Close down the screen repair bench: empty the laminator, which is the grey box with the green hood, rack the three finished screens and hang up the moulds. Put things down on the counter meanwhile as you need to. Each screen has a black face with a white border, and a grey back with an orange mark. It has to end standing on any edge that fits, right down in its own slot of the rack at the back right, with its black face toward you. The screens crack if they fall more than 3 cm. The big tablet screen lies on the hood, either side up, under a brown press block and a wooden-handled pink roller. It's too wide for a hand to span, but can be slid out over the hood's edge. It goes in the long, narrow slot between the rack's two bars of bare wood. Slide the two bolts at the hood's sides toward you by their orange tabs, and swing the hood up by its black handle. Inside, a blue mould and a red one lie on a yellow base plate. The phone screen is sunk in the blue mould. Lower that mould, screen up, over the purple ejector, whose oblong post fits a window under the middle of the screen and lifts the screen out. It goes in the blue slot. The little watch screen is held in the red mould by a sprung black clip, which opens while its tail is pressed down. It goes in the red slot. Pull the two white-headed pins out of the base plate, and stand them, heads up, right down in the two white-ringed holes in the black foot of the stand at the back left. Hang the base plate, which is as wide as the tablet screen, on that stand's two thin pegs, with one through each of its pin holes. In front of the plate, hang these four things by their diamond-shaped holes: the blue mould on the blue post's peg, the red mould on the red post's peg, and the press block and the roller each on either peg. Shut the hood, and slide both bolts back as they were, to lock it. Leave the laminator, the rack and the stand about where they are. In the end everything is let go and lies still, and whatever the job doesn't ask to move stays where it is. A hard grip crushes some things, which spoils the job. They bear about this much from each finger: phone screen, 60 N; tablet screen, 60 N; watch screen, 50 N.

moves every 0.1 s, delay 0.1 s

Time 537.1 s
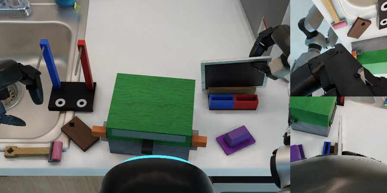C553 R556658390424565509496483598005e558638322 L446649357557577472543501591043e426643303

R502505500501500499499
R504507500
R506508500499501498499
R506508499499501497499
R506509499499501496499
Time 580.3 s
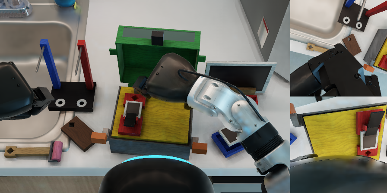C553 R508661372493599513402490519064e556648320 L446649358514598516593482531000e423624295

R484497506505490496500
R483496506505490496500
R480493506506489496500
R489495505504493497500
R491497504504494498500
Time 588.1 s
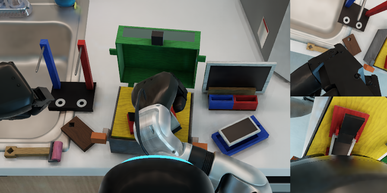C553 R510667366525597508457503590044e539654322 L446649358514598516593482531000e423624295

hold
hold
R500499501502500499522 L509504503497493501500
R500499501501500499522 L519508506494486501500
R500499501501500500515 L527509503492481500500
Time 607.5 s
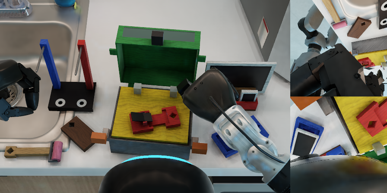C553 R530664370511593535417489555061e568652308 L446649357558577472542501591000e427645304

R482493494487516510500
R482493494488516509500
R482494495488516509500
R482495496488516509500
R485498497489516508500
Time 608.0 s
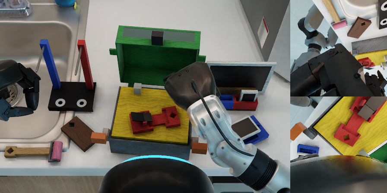C553 R521661368501599514434490574061e558654316 L446649357558577472542501591000e427645304

R487499498491514507500
R489499499493512506500
R494498501496507503500
R495498501498506502500
R494499500498506502500
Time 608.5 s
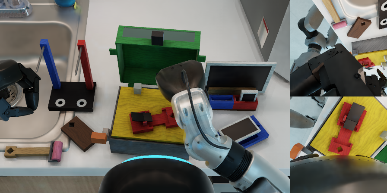C553 R515661366492600500448496585061e549654320 L446649357558577472542501591000e427645304

R491498500497507503500
R491498500496507503500
R492498501497506503500
R495498501499504502500
R497498501
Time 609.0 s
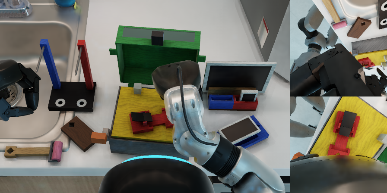C553 R512662366487599494456499590061e545653322 L446649357558577472542501591000e427645304

R498497501
R498497501
R498497501
R498497501
R498498501
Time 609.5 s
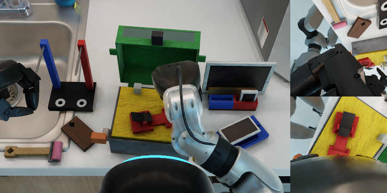C553 R512662366486599495457499590061e544653322 L446649357558577472542501591000e427645304

hold
hold
hold
hold
R500504500
R500509500
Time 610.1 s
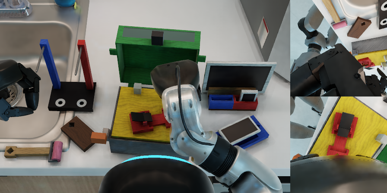C553 R512661366487599496457498590061e544653322 L446649357558577472542501591000e427645304

R500510500
R499510500
R500509500
R500511499
R500510499
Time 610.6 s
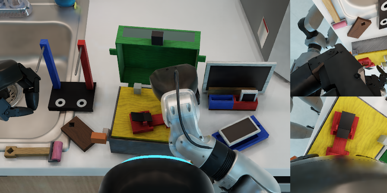C553 R511665366487599496457498590061e544655321 L446649357558577472542501591000e427645304

R500508500
R500506500
R500505499
R500503499
R500502499
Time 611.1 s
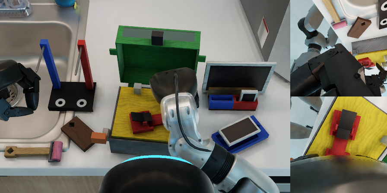C553 R511667367487599496457498590061e544656320 L446649357558577472542501591000e427645304

R501502499
R501502499499500500467
R500502499499500500467
R500501500500500500477
R500501500500500500490
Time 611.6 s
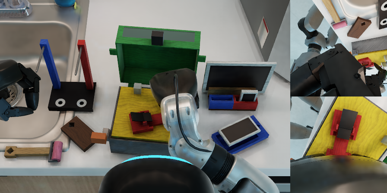C553 R511667366487599496457498590044e544656320 L446649357558577472542501591000e427645304

R500501500500500500490
R500500500499500500490
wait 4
R500487500 L507495501506504503536
R500474500 L513490502512509507536
R515478500501502501490 L516489503514511509531
R530491499501504502490 L515491504513510508520
R538499498500504502490 L514492505512509507513
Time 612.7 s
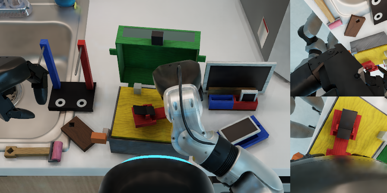C553 R515662366488599495459500591044e546653321 L449647358550584477550494586024e427645305

R523498499 L510495504508506505509
R523496501501502502490 L510496504508506505507
R529497502501504502490 L512496504509507505506
R539497503501506502490 L514495505511509506505
R524496502501503502490 L510496504508507505505
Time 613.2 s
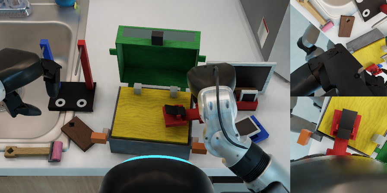C553 R530663366486599494466501594044e556654317 L454644359541590485560486579031e428645306

R524497503501503502490 L510498504508506505500
R530499504501505501490 L512499505509507505500
R540500506501507501490 L514499505511509506500
R527498505501505501490 L510499504508506505500
R527500503501505501490 L511500503508506505500
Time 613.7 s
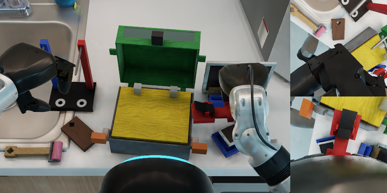C553 R543663367485599495474501596044e563654312 L458643361533594493569481570031e429646307

R532503502501506501490 L513501504510507505500
R542505502501507500490 L515502504512509506500
R527502503501504501490 L510501503508506504500
R527501502501505501490 L510503503507506504500
R533503502502506501490 L512504503509506505500
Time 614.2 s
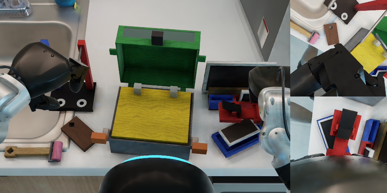C553 R556666367484599496481501598044e568653307 L463643362526596504576477560031e430647308

R542505501502508500490 L515505504511508506500
R529502502502505500490 L511504503508506504500
R528501506502505500490 L510505504508506504500
R532503510502506500490 L512506504509506505500
R540506513501508500490 L515507505511508506500
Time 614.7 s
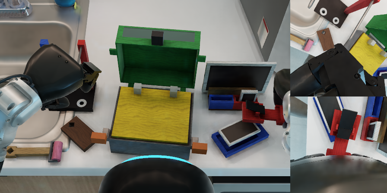C553 R570669367485599498489501599044e571652305 L467645364520597515583475550031e431649308

R528502510502505501490 L511505504507506504500
R519507511502505500490 L514507505510507506500
R514512513502505499490 L519509507513509507500
R515518517502506498490 L523512509517511509500
R516521516501506497490 L524514510518512510500
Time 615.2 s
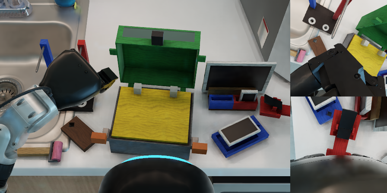C553 R579673372483599500498499600044e570651307 L474647366515594530590475535031e433651309

R513517510501504497490 L525516511518512511500
R509513504501502497490 L525518512517512511500
R505510501 L524518515517511511500
R503510501 L524517518518512512500
R503506500 L521515520517511511500
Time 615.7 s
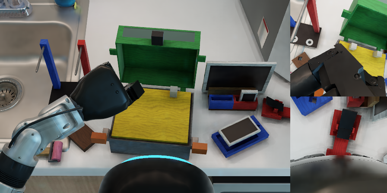C553 R582681375484599502502498600044e566652310 L484654371510585552598482512031e437655312

R502502501 L518514520514510510500
R502500501 L514511517511508508500
R502499500 L509506511507505505500
R502499500 L508503510506504503500
L509501509506504503500
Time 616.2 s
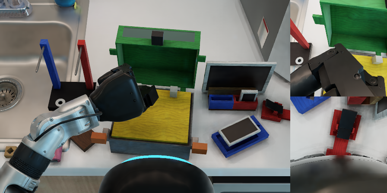C553 R582683375485599502502498600044e566652310 L490660377507576565600493498031e441655316

L509501510506504503500
L508501509505504502500
L508500508505503502500
R501500500 L508500508505503502500
L508499508505504502500
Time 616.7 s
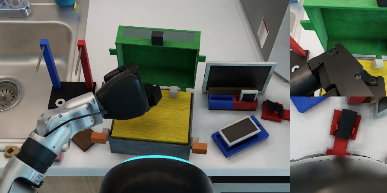C553 R583683375486599502502498600044e566652310 L492661381507571570600498493031e443654318

L507498506504503501500
L505498503503502500500e500493504
L505497501e499494503
L506496500
L506496500
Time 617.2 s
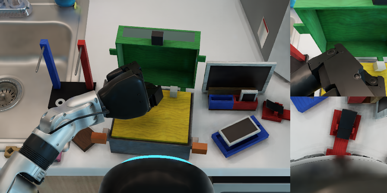C553 R583683375486599502502498600044e566652310 L493662382506569572600501490031e444653319

L505495501
L503495501
L502497501
hold
hold
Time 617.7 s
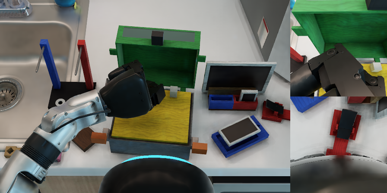C553 R583683375486599502502498600044e566652310 L494661382508568573599500490031e444653319

hold
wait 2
R500500500500500501522 L500504501
R500500500500500500522 L501507503
R500500500500501500515 L500508504
R500500500500501500511 L499509504
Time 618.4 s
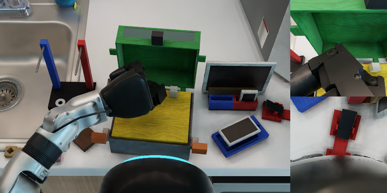C553 R583683375486599502502498600050e566652310 L495662383509568572599499489031e445653320

R500500500499500500508 L499508503
R499500500499500500507 L499509503e499495502
R499500500499500500506 L498508503e497494502
R499499501500500500505 L499507502
R499499501500500500505 L499506501
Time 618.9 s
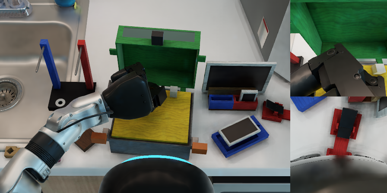C553 R583683375486599502502499600055e566652310 L495665384508568573599500489031e445652320

R499499501500500500505 L498503501
R499500501500500501505
L500501500500500500467
L500500500500500500467
L500500500500500500479
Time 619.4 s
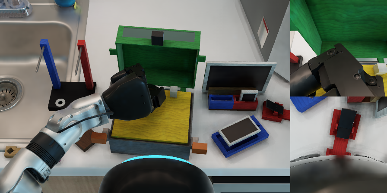C553 R583683375486599501503499600056e566652311 L495666384508568573599499489019e445652321

L499501500500500500491
L500500500500500500491
L500500500500500500491
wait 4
R501485499 L500495500
R502471499 L500489500
R492470492500493504506 L500483499
R483479485499487509506 L500480499
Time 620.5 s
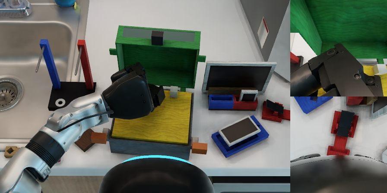C553 R583677375485599501502499600056e567651310 L495665385508568572599500489014e444651320

R478487482498484510506 L491483488
R478489484498485510505 L481487477501501499491
R480490485499487509505 L477488468
R484492488499490508505 L476492469
R486493492499492506505 L474494472502501498491
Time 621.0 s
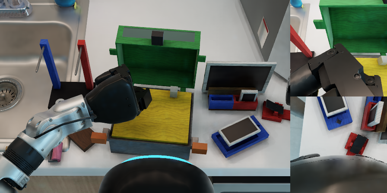C553 R575672369472596495483500599057e572650304 L487660377507568573599500490014e436649315

R489495494499493505500 L472498475
R490497493499494504500 L469499481
R490498493499494504500 L466501486502499499491
R490497493499494504500 L463503489
R490497495499494504500 L462506496501498499491
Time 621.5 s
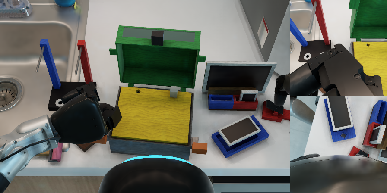C553 R570670367466594491472499596058e573651303 L472661369507568573600500490014e427646303

R488498496499494504500 L462509504501498498491
R488499497498494504500 L460513508501497499491
R486498498499494505500 L461517515500496501491
R486498499499494505500 L466520520498496501491
R488499498499495504500 L471520521497497501491
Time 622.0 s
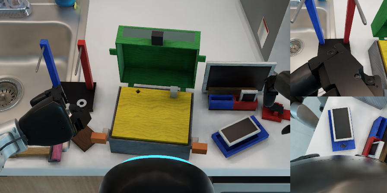C553 R564669366461591487464498593058e572651303 L457665372507566575600498493014e426646301

R491498499499496503500 L476518515496497501491
R489501498498495503500 L484514514497498501491
R486501498498494504500 L491511514
R487503497498495504500 L494509513
R492502498498497503500 L494507507
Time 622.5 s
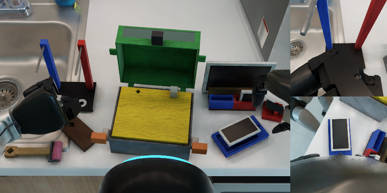C553 R559669366458589483457497590058e571651305 L452670381506567574600497494014e431648309

R493502498499497502500 L495506505
R493501498499497502500 L496505506e504494509
R492502498499497503500 L497504507e505494510
R492502498498496503500 L496504507
R492501498499496503500 L495505506
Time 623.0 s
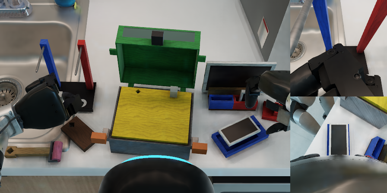C553 R556669366456587480453496588058e570652305 L452672384506568573600498494014e434647313

R493501498499497502500 L496504507
R495502498 L495503504
R497502499 L495502501
R499501499 L496501500
L498501500
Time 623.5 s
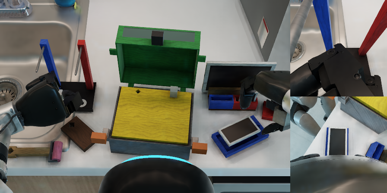C553 R554670366455587479451496587058e570652306 L452673386506568573600497495014e436647316

L497501500
L498501500
L498500500
hold
hold
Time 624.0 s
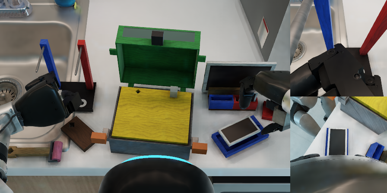C553 R554670366455586478450496587058e570652306 L451673386505568573600498495014e436647316

hold
L499502499
L498504498
L498505499
L498507499
L499507500
L500506501
